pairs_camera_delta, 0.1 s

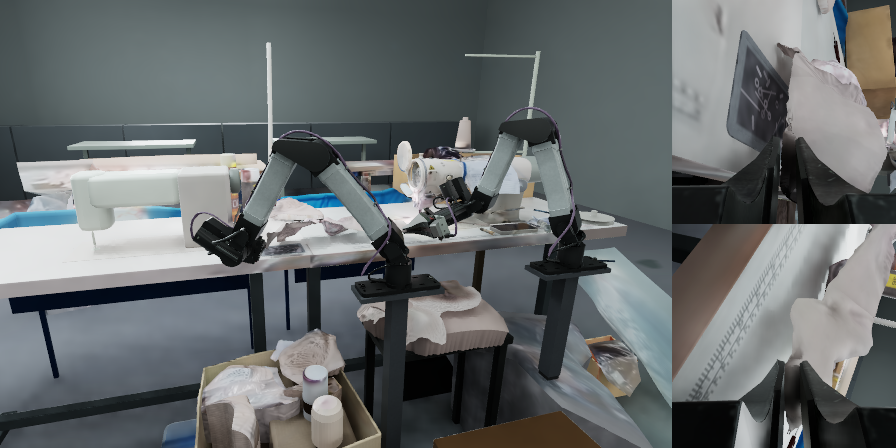R 227 20 1303, -91 40 6, -41 -88 -26, 9. L -217 60 1175, 1 -14 99, 31 -94 -14, 9. Camera 438, 0 -96 -29

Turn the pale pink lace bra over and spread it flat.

R: position x=-5 y=+3 z=+0 rotation rx=-0.5 ry=+0.5 rz=-0.1 grip=-9 | L: position x=-5 y=+2 z=-1 rotation rx=+0.2 ry=+0.1 rz=-0.1 grip=-9
